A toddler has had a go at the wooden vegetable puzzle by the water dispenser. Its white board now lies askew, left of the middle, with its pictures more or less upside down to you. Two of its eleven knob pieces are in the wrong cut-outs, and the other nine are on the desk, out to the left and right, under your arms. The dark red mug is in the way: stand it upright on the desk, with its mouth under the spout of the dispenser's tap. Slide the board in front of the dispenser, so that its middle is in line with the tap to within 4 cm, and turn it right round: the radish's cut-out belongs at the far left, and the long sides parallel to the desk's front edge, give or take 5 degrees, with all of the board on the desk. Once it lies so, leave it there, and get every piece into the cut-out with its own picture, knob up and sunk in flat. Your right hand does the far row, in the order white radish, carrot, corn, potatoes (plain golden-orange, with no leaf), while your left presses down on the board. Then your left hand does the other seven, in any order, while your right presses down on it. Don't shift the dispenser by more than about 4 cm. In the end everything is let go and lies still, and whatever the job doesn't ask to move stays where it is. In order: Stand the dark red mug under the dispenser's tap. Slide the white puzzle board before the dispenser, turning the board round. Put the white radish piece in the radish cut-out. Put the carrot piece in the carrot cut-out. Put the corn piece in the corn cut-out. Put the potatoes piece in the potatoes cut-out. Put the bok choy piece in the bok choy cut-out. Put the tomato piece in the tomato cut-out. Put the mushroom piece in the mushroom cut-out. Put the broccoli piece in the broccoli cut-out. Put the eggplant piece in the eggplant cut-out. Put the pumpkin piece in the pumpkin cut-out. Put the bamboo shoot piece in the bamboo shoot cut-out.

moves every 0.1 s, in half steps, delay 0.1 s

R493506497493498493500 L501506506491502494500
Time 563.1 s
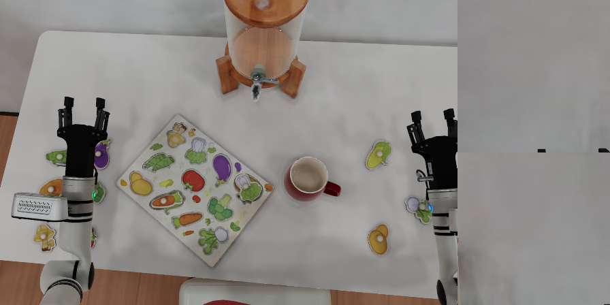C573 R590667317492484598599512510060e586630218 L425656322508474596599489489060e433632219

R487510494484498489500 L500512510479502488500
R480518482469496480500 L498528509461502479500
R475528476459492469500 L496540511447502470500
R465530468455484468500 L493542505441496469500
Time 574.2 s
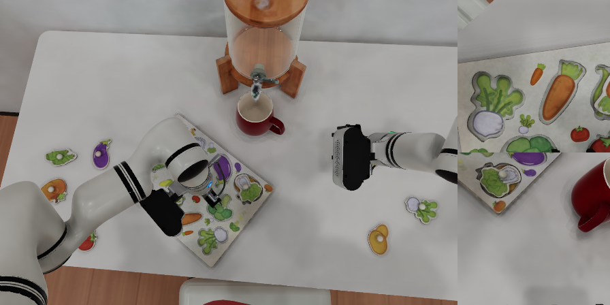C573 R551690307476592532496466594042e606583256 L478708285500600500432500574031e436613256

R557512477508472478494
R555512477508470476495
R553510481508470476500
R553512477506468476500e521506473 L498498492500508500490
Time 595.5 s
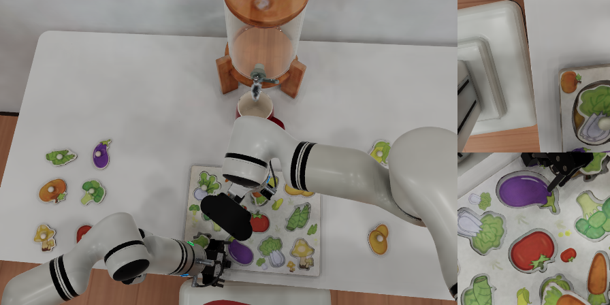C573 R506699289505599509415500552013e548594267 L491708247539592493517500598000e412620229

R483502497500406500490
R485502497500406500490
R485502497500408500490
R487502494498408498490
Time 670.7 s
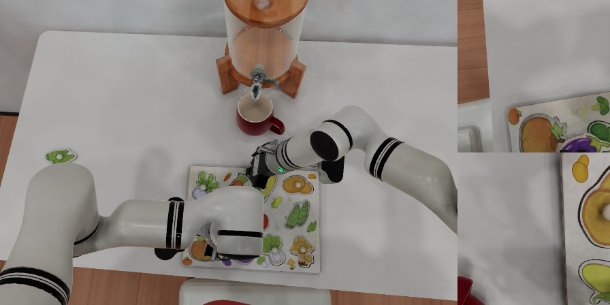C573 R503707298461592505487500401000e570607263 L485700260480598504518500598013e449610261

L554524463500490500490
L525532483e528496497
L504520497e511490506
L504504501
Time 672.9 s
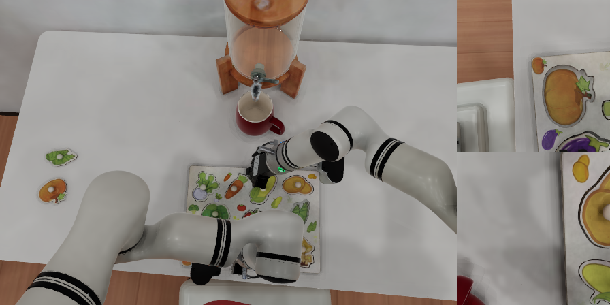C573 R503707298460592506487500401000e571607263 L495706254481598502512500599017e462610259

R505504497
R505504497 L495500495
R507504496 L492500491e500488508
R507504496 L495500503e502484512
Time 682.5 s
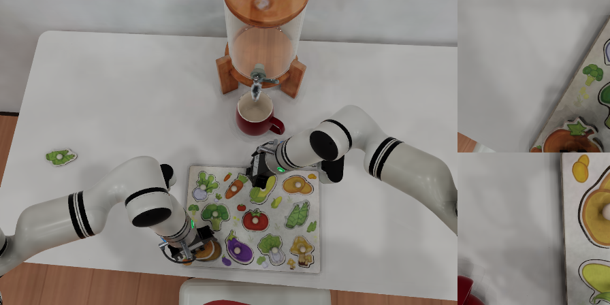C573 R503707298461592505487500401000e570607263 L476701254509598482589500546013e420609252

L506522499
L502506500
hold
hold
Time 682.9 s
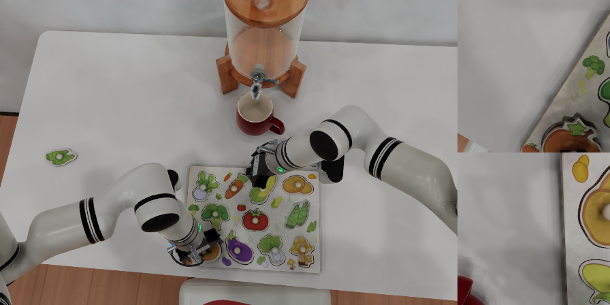C573 R503707298461592505487500401000e570607263 L478704253510598482587500548013e422612251

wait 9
R504502499 L500504500
R504504497 L500506500500498500490
R504504497 L500508500
R505504497 L500508498
R505504497 L500508498500500500514
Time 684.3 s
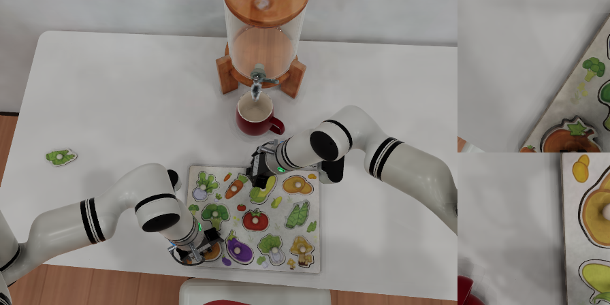C573 R503707298461592505487500401000e570607263 L478705254510598482587500549013e422612251

R507504496 L500506498500500500506
R507504496
R505504495 L498500498
R505504495 L492500500
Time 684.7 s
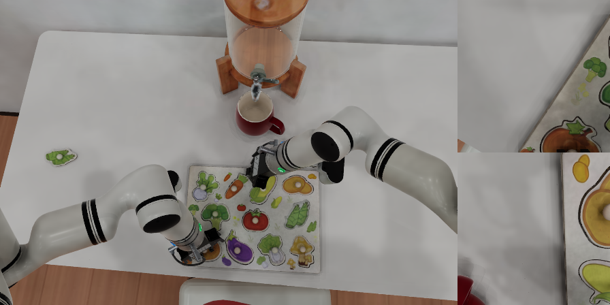C573 R503707298460592506487500401000e571607263 L479706254510598483587500550019e422613250

R507504495 L486500501
R507504495 L497500505
R505504497 L512500510
R505504497 L507500496
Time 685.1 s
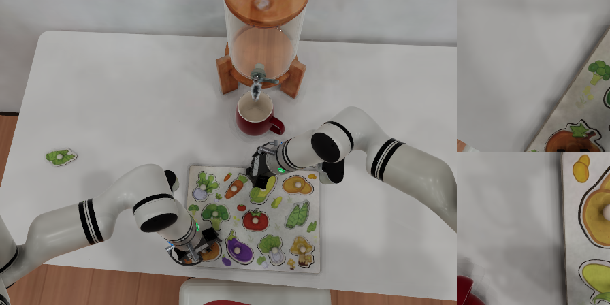C573 R503707298460592506487500401000e571607262 L478706254510598483587500550019e421612250

R507504496 L496498480
R507504496 L502500487
R505504497 L509500506
R505504495 L504500507
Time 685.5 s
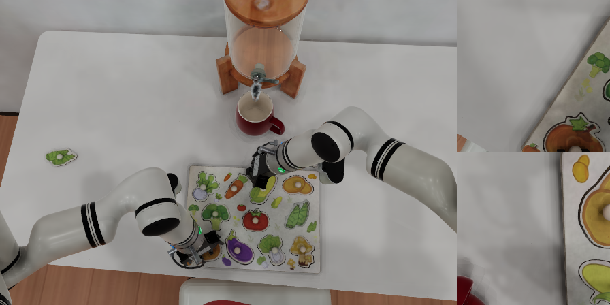C573 R503707298460592506487500401000e571607262 L479706253510598482587500549019e422613250

R507504496 L495498503
R507504496 L492500500
R505504495 L494500501
R505504495
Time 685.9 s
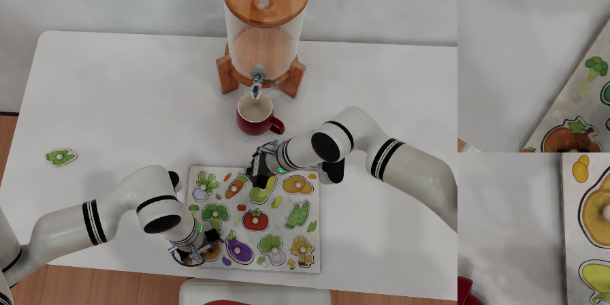C573 R503707298460592506486500401000e571607262 L478706253510598482587500549019e422613250

R505504497
R505504497
R507504496
R507504496
R505504497
R505504495
R507504496
R507504496
R505504495
R505504495
R505504497 L500484500
R504504497 L498468500
R502504500 L463468520507500505505
R502502500 L430474538512500508500
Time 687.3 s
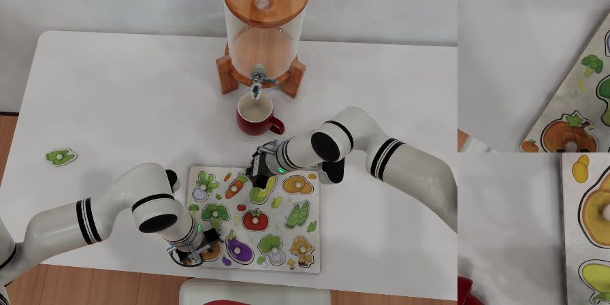C573 R503707298460592506486500401000e571607263 L478702254510598483587499549020e420611250

L395488555516500511500
L378500565519500513500
L372504566521496514500
L374502566521496512500
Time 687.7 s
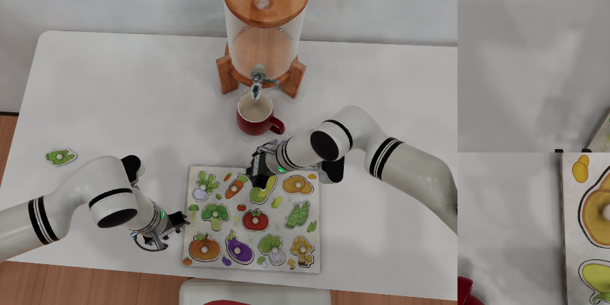C573 R503707298461592505487500401000e571607263 L457700265503600495587500549023e409604247

L374502564519498513500
L372502566519498513500
L374502566521498512500
L374502564521496512500
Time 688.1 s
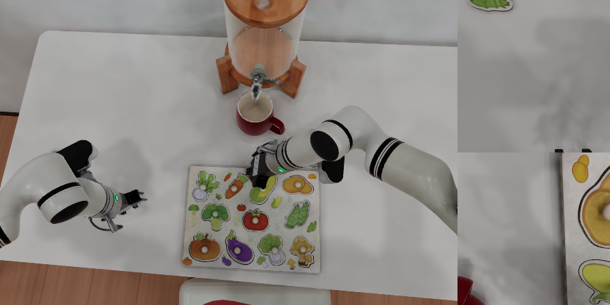C573 R503707298461592505487500401000e571607263 L433700279496599509588499548023e399598240

L374502562519498513500
L374502564519498513500
L389500557518498511500
L403500548516498509500
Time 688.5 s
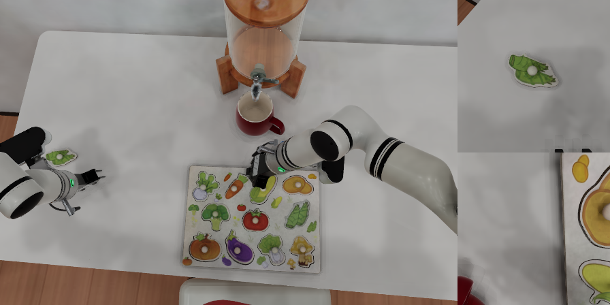C573 R503707298461592505487500401000e571607263 L408701292488597523587500549023e394594234

L433502534509498506500
L455502521507498505500
L482500510
L495500503
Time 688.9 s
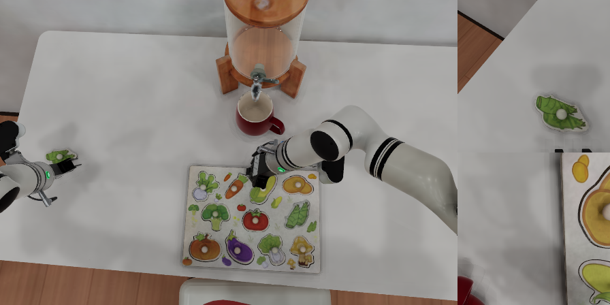C573 R503707298461592505487500401000e571607263 L396701298483594530587500549023e393593233

hold
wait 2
L492504512
L484506523
L478510543500498500506
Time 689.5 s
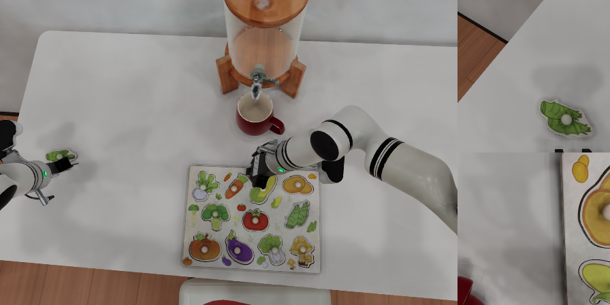C573 R503707298461592505487500401000e571607263 L393701300483594530587500549023e394594234

L472514556500498498506
L481516547
L492520530
L503522514500500498494
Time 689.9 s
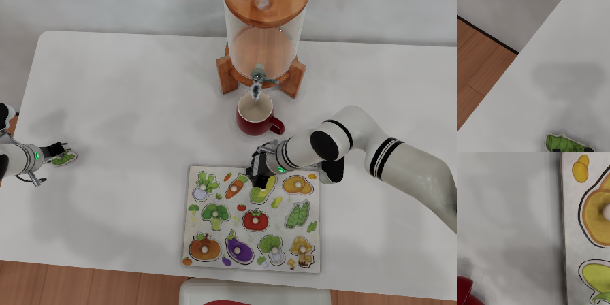C573 R503707298461592505487500401000e571607263 L387704308482594529587501549029e398596240

L507520505500498500494
L508514500500500500490
L504512501500502500493
L502506500500500500480
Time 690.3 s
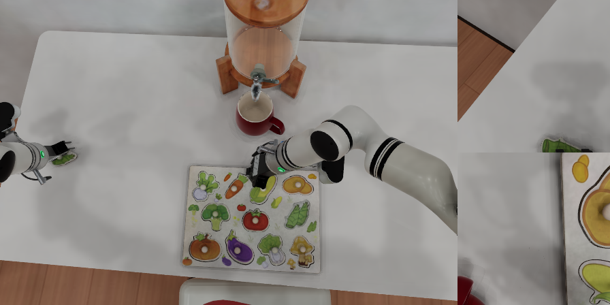C573 R503707298461592505487500401000e571607263 L388707310483594530587500550020e400599241

L504504499500500500483
L504502499500500500489
L502502500500500500489
L502502500500502500489
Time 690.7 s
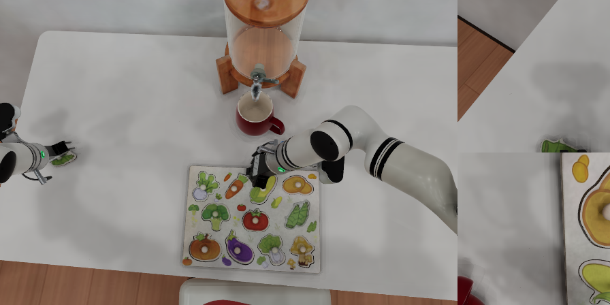C573 R503707298461592505487500401000e571607263 L388707310482594530586500550013e401599241

L502486500
L502470500
L518458490500490500490
L537454482498480500490
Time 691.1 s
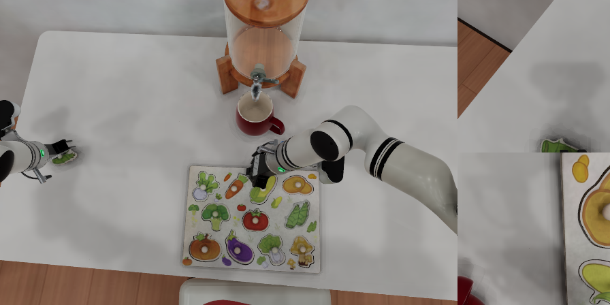C573 R503707298461592505487500401000e571607263 L390704310483594530586499552013e400597241

L580472470498470502490
L609488462501458504490
L634500457498458502490
L636502457498458500490
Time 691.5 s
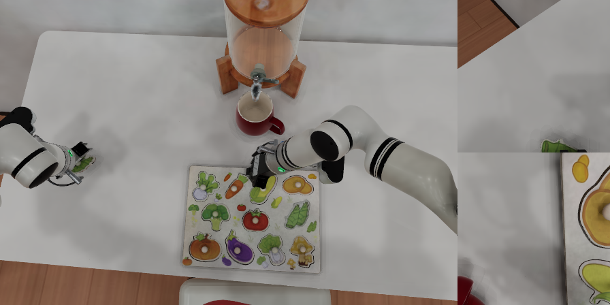C573 R503707298461592505487500401000e571607263 L407699302474594523566500575013e402598244

L636502457498456500490
L638502456498454500490
L619514462498462500490
L600526468500470498490e590548513
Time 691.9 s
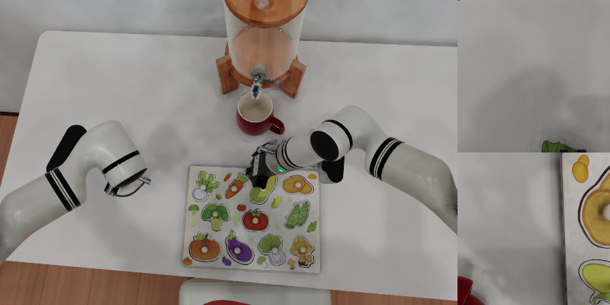C573 R503707298461592505487500401000e571607263 L433700294468594513536500593013e418608252

L555534481500484500490e556536497
L523538491
L502524500
L502512500
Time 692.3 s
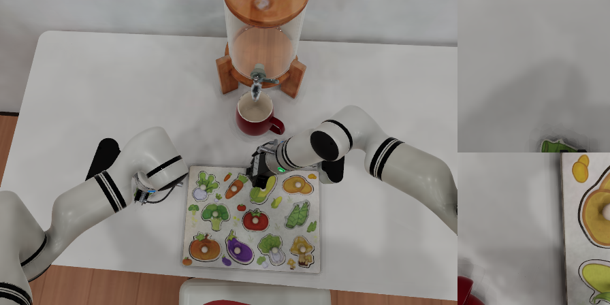C573 R503707298461592505487500401000e571607263 L442706290466594509526500597013e430614253

L500508500
L500506500
hold
hold
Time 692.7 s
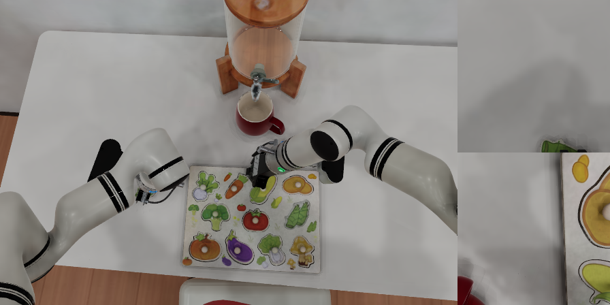C573 R503707298461592505487500401000e571607263 L443707291467594509526500597013e430614253

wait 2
L500500498500500500514
L500500498500500500511
L500500500500500500508
hold
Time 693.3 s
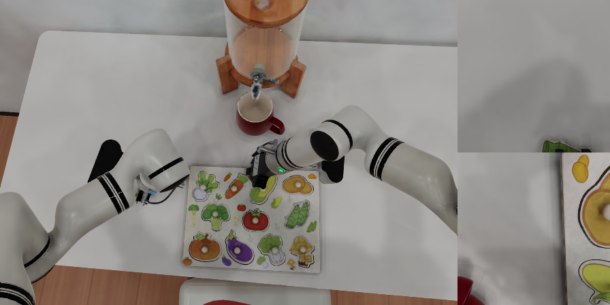C573 R503707298461592505487500401000e570607263 L443707290467594509526500597023e430614253

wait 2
L500484500
L500468500
L515462503501482475500
L532464506502466451500
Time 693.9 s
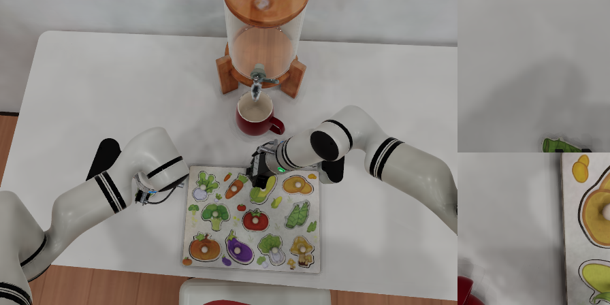C573 R503707298461592505487500401000e570607263 L445704290470595508524499597023e428614252

L532484508499456441500
L538502505495450436500
L529506502494460450500
L514506497492474469500
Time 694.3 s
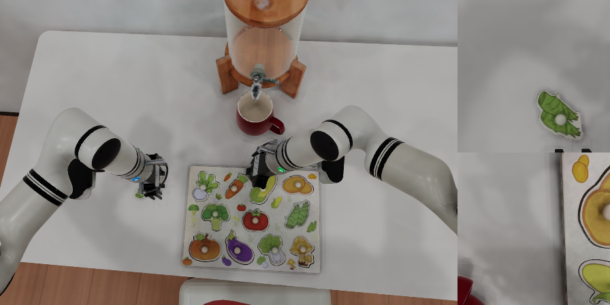C573 R503707298461592505487500401000e570607263 L453701292510599504493496600023e417613246

L508504498495488487500
hold
hold
hold
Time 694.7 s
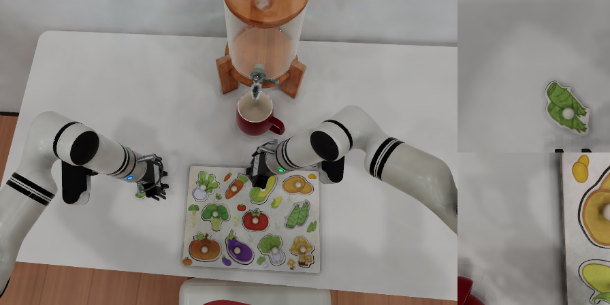C573 R503707298461592505487500401000e570607263 L455701292519598503485500599023e415614243

L489502498
L481504496
L464510493500500500507
L452514493500500500507
L460516494
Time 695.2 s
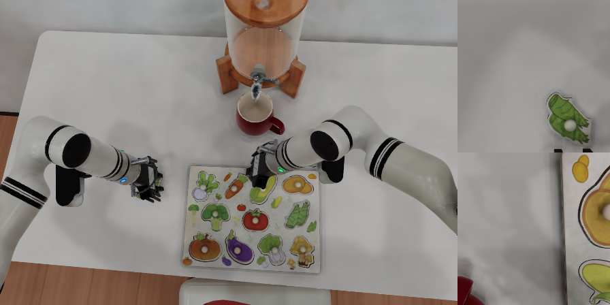C573 R503707298461592505487500401000e570607263 L450703291520598503486500599027e413614241

L475516497
L492516500500500498493
L496518501500498500493
L502514500500498500489
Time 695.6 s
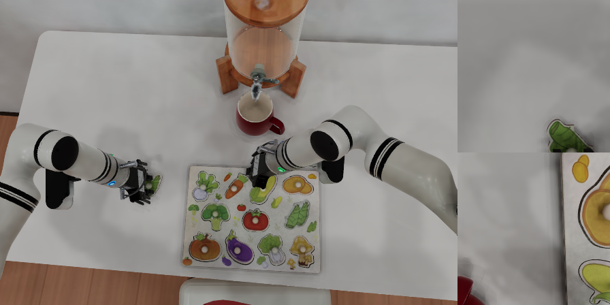C573 R503707298461592505487500401000e570607263 L445706290519598503485500599026e412614239

L504510499500500500493
L500506498500500500480
L500502500500500500483
L500500500500500500488
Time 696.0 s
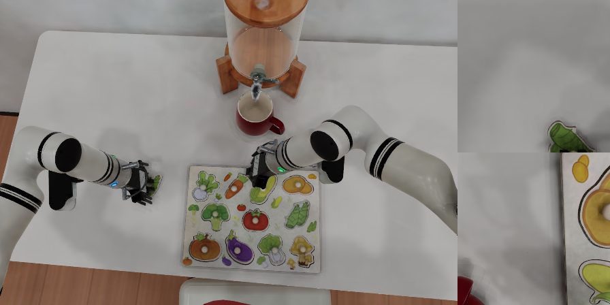C573 R503707298461592505487500401000e570607263 L446708290519598503484500599013e412615239

L500500500500500500488
L500500500500500500488
L500484500
L500468500
L521458492
L543456479
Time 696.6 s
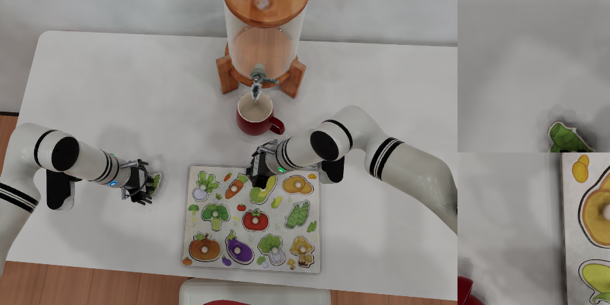C573 R503707298461592505487500401000e570607263 L447704290519598503484500599013e412614239

L582472461500500500490
L608492446
L630500438500500498490
L631500442
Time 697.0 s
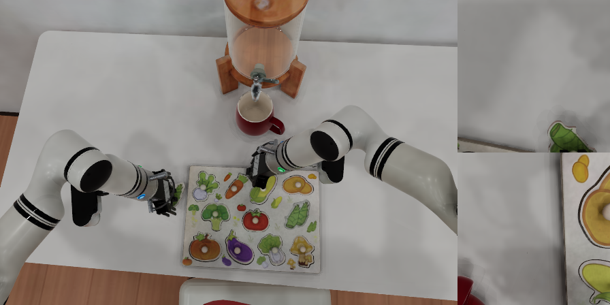C573 R503707298461592505487500401000e570607263 L464699281519598503481500598013e416617238

L634498445502500498490
L637496449
L641496462500500498490
L646496477
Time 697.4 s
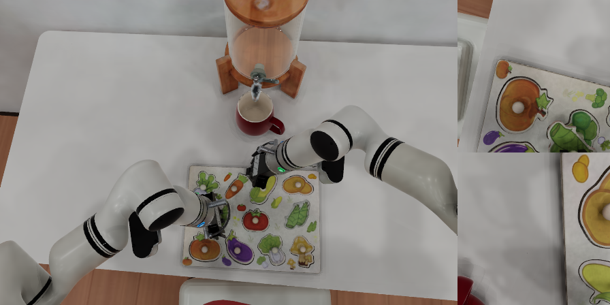C573 R503707298461592505487500401000e570607263 L490700270519598504478500598013e431624240

L646496498502500498490
L645496510e616462559
L633500521502500500490e599432580
L615504524502502500490
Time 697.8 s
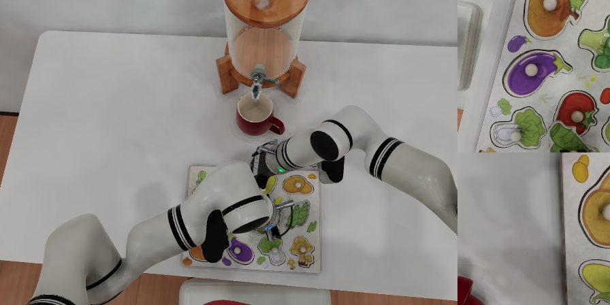C573 R503707298461592505487500401000e570607263 L519700270519598504476501597013e453622248

L567516519
L531526510
L507520503
L505502503
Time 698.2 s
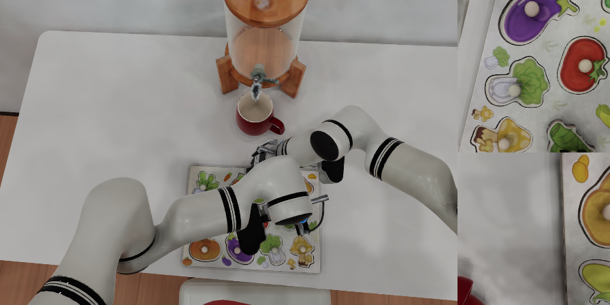C573 R503707298461592505487500401000e570607263 L530704273519598504476500597013e465611257

hold
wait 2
R502502500 L500502500
R504504497 L500504502
R504504497 L500506502
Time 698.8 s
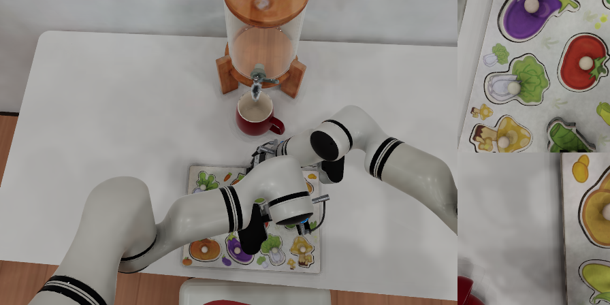C573 R503707298461592505487500401000e571607263 L531705273519598504476500597013e466611257

R505504497 L500508500e504484511
R505504497 L500506500500500500514e505480513
R507504496 L501502504502500500506
R507504495
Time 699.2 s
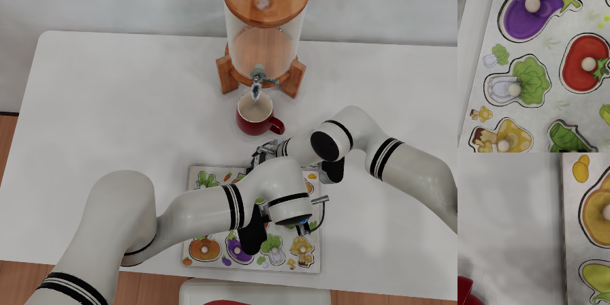C573 R503707298460592505487500401000e571607263 L531706273519598504476501597018e466608259

R505504495
R505504497 L497500496e500484512
R505504495 L496500491e499482515
R507504496 L495498503
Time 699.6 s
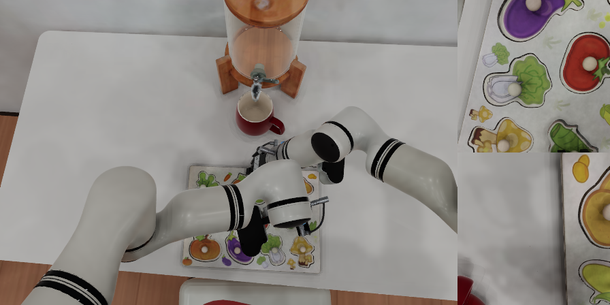C573 R503707298460592506487500401000e571607263 L531706273520598505476500597018e466607260

R507504496 L493500516
R505504495 L504500507
R505504495 L516500491
R505504495 L512500498e517484505
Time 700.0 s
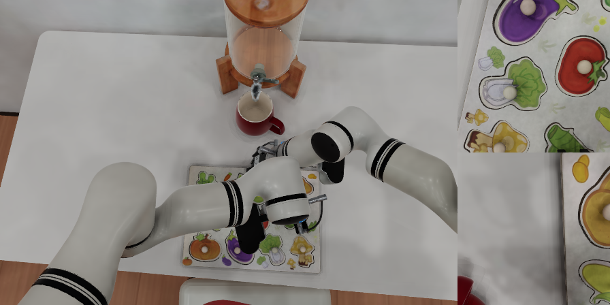C573 R503707298460592506487500401000e571607263 L531706274519598505476500597018e466605261

R505504497 L502500512e512480508
R507504496 L498498509
R507504496 L495498497
R505504497 L496500493
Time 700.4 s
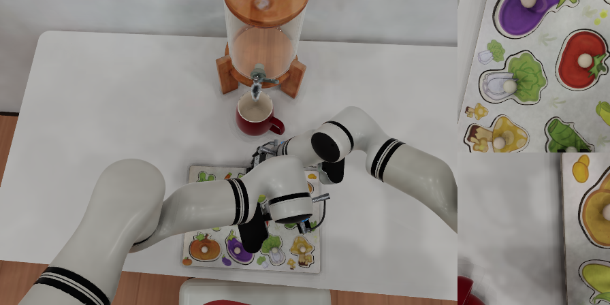C573 R503707298460592506487500401000e571607263 L532706274520598505476500597018e468603261

R505504495
R507504496
R507504496
R505504495
R505504495
R505504495
R505504497
R507504496
R507504496
R505504495
R505504495
R505504497
R507488496 L500486500
R507474496 L498472500498502500500
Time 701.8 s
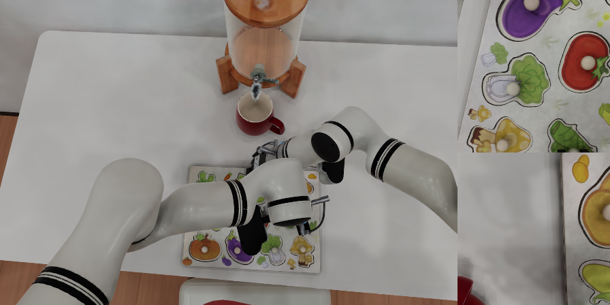C573 R503707298461592505486500401000e572606263 L531706273519598505476500597018e467603262

R525448501500498500514 L487452494496524501505
R545428503502498502507 L475438487496542501505
R589434505502500502511 L458436482494562499500
R615446504502500500506 L449440477489578498500e455456529
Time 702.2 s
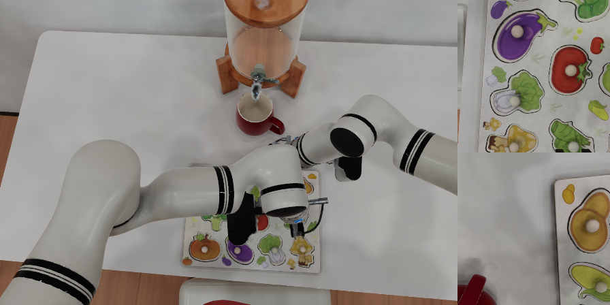C573 R511697297461592505488500401009e582600264 L527696270519598497502503600022e462598266

R615456504500502498512 L442442477489578494500
R598458503500502500508 L444440474488578490500
R566470503500502502507 L444442472487576486500
R545480501 L446442472486576482500
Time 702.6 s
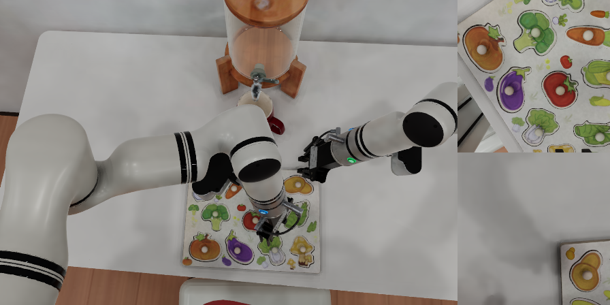C573 R532689297462592505488501401021e598593259 L516684264517596478561507579023e453591270

R516486499 L452450475488566480500
R502494500 L459458479488554482500
R492496500 L471470485491536487500
R492496500 L484480491494520491500
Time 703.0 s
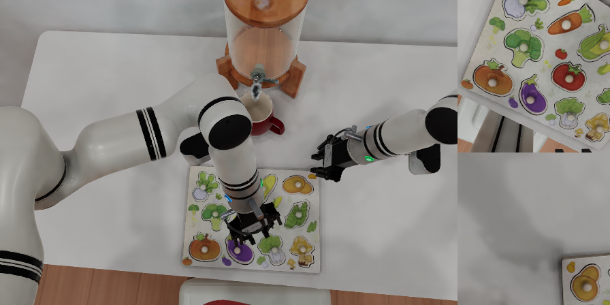C573 R537688297462593505487501401023e602592257 L506674259515592463591502542023e446588271

R492496500 L493490495497510495500
R492494500 L500496498
R494496499
R496498501
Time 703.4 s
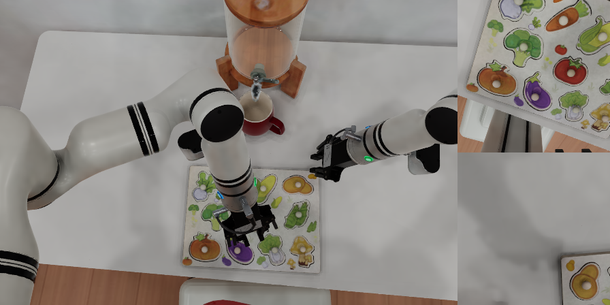C573 R536687297462592505487500401023e602592257 L504673258515590460594500535023e444588271

hold
hold
hold
hold
